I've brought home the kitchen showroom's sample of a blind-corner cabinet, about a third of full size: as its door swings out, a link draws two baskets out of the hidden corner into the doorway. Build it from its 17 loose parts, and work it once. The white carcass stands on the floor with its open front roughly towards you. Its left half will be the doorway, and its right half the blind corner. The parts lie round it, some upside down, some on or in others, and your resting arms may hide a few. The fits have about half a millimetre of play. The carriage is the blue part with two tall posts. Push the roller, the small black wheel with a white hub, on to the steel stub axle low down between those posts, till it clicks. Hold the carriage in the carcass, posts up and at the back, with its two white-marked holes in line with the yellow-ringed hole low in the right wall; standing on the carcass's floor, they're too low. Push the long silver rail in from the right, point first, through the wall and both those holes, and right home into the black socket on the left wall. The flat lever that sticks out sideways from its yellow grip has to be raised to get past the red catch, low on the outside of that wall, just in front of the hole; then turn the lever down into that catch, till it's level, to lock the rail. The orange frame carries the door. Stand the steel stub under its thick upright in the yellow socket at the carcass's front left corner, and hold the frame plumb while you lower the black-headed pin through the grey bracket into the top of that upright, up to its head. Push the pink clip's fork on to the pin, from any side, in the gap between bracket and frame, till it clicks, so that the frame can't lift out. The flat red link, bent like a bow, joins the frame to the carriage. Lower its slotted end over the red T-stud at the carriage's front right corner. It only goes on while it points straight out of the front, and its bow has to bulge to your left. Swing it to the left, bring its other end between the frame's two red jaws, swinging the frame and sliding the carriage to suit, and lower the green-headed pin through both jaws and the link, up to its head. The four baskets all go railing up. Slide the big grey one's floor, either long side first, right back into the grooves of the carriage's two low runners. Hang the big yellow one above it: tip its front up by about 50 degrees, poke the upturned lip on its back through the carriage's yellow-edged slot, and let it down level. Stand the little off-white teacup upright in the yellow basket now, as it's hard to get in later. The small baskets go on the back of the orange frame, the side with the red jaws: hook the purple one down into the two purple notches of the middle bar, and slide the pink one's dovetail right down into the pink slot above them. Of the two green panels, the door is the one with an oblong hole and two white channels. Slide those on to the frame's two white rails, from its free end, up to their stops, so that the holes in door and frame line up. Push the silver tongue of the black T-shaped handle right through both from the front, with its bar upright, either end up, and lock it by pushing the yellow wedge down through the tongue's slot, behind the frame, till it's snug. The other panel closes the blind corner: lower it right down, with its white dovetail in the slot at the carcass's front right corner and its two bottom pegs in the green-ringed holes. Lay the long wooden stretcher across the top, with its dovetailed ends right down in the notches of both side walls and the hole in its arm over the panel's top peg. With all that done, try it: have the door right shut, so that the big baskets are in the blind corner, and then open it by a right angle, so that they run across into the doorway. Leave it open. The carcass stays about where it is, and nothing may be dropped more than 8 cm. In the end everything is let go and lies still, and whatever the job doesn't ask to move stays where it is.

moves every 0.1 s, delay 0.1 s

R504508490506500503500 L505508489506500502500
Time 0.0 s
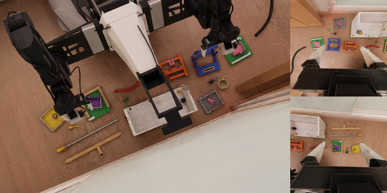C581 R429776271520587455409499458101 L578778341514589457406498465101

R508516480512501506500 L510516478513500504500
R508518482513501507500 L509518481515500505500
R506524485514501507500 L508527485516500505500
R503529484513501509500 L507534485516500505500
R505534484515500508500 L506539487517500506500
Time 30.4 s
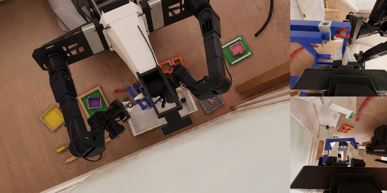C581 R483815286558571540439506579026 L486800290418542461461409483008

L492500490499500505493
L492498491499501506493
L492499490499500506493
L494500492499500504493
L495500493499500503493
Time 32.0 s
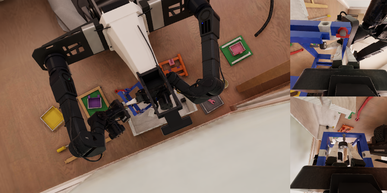C581 R483815286558571540439506579026 L478800284411528463475404487008

L502498497
L501498497
hold
hold
hold
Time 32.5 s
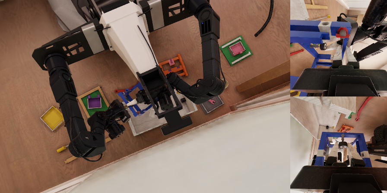C581 R483815286558571540439506579026 L478799283412527462476404487008

hold
R501501500
R501503501
R502504501501500501490
R502504501
R502502500
hold
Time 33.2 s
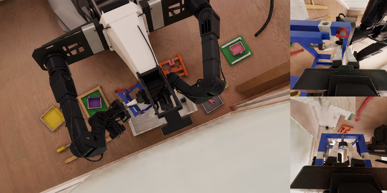C581 R483816286558571540439504579026 L478799283412527462476404487008

hold
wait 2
R502500500
R503503501
R503505501
R502506501
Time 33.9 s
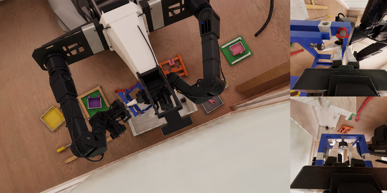C581 R483817286557571540439504579026 L478799283412527462476404487008

R502506500
R502507500
R502507500
R502507500
R502508500 L500498500
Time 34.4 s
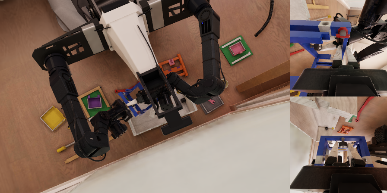C581 R484819287558571541439504579026 L478800284412529463475404486008

R502508500 L499497500
R502508500499500499490 L499498500
R502508500
R501507500
R501504500
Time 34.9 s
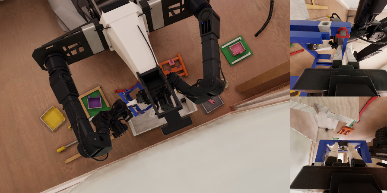C581 R485822287558571540439504579026 L478800283412528462475404487008

R500503500
R500500500 L500498500
L499498500
L499498500
hold
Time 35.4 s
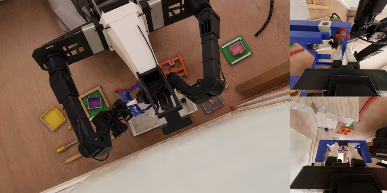C581 R485822288558570541439504579026 L478800284412528463475404486008

R499500499500500500514
R499499499500500500508
R500499499500500500505
hold
R493492495
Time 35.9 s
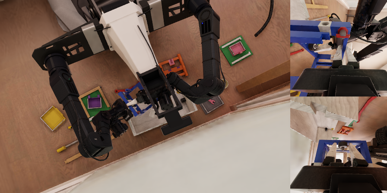C581 R485822288558570541439504579034 L478800284411528463476404487008

R486485491
R489487491
R496492496 L504506499
R500497500 L504507499
R500498501 L503506500
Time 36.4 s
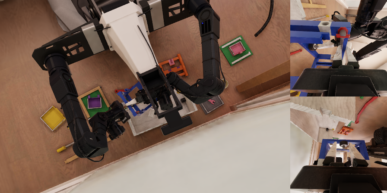C581 R482819285558571540439505579033 L477798284411526463477404488008

R500498501 L502504500
R500498501
hold
hold
hold
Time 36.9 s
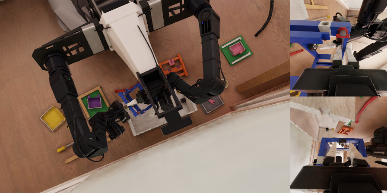C581 R482819285558571540439505579033 L478799283412527462476404487008

hold
R489492493 L504506503498504495493
R479484486500500501500 L508511506496508490493
R477483481 L509509504497507490493
R477496480497502502500 L510507502497506492493
R473509480497502504500 L509507502496506492493
R467517481497502506500 L509509504497507491493
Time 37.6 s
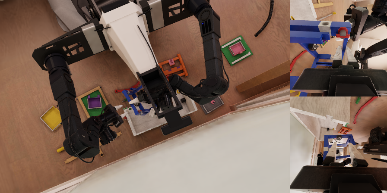C581 R473814279557572540440504580033 L481804287412538471461408495008

R476513487498501505500 L506506502498505494493
R477514487499501505500 L507506502498505494493
R474515485499501504500 L508508503497506492493
R467520481498502505500 L509509504497507491493
R476515487498502504500 L506505502497505494493
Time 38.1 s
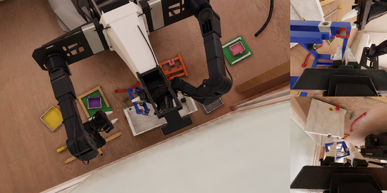C581 R460820272553576536440503580033 L485808289416549479449414504008

R476515488499502505500 L506505502497505494493
R473515486499502504500 L507508504497506492493
R467519482498502506500 L509510505498507491493
R476515488499502505500 L506506502498505494493
R476514488499502504500 L506506501498506494493
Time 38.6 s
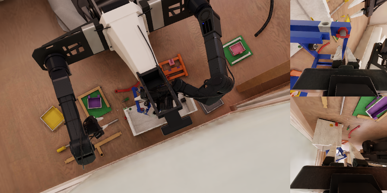C581 R448827265549581532442502582033 L488812292421559485439422513008

R472515486498501504500 L507508503497507492493
R466519482498502506500 L509509504497508491493
R476515488499502504500 L506506503498505494493
R476515488499502504500 L506506502499505494493
R472516486499502504500 L508508503498507492493
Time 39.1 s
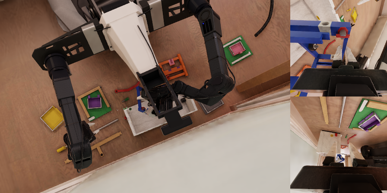C581 R437833259544585529444501583033 L491816293427568491432430523008

R466518482498502505500 L508510505498509491493
R475514489499501504500 L505506503498506494493
R476514489499502503500 L505506503499506494493
R472515486499502504500 L507508505498508493493
R466518483498502505500 L507510505498509492493
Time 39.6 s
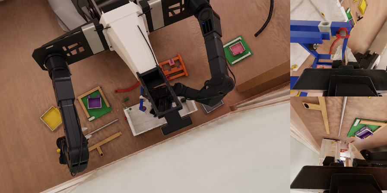C581 R425839252541588526446500584033 L495820295436577497427440534008

R475514489499501504500 L505508504499506494493
R475514489499501503500 L505508504499506494493
R472516487499502504500 L507510506499508492493
R465519483498502505500 L508511507499509491493
R475514489499502504500 L505508505499507494493
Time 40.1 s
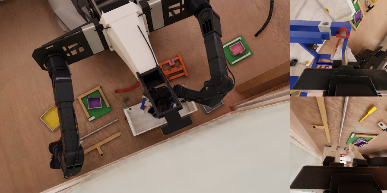C581 R412845244535591522447500585033 L499824296446584502425451544008

R475514490499502504500 L505508505499507494493
R472515487498501504500 L508510505499508492493
R465518484498502505500 L509512506499509491493
R473514489499502504500 L506509505499506494493
R474514490499502504500 L507510506500507494493
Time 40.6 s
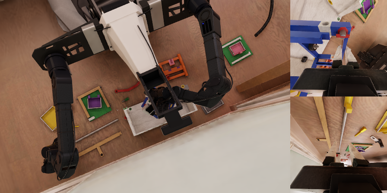C581 R400851237531593518449500586033 L502827298457590506426461554008

R471516487499502504500 L509512506499509492493
R465518484498502505500 L511513506499509491493
R474514490499502504500 L507509505500506494493
R474514491499502503500 L508510506500507493493
R471516488499502504500 L510512506500509492493
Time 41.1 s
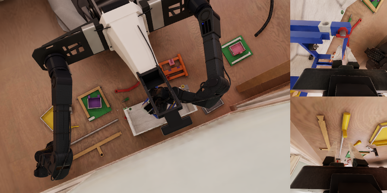C581 R389857231526595515451499587033 L506831299468594508429470564008

R465518484498502505500 L511513507500510491493
R474514491499502504500 L508510506500506493493
R486508498 L512514506500508491493
R495503502 L518519507500513488493
R497502502 L521522507500515486493
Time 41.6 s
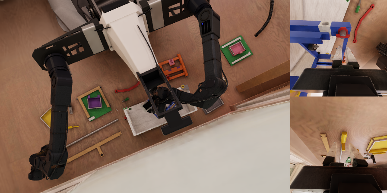C581 R379862226521597513453499588033 L512836301483598510435481574008

R498501501 L521522508500514485493
R498501501 L521522507500514485493
R498501501 L520522506501514485493
R498501501 L521523504501513485493
R498501500 L522523504501514485493
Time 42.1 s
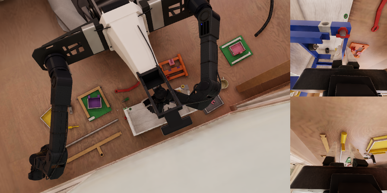C581 R379862226521597513453499588033 L522846302510599510453496588008

L515525501501509490493
L507525498501503496493
L503522495
L503514497
L502511498
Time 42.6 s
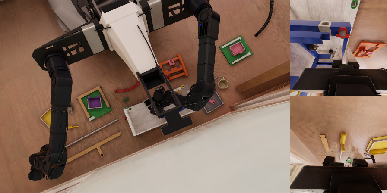C581 R379863226521597513453499588033 L528856301522597509462500592008

L502511499
L501511498
L501510499
L502509499
L502509500
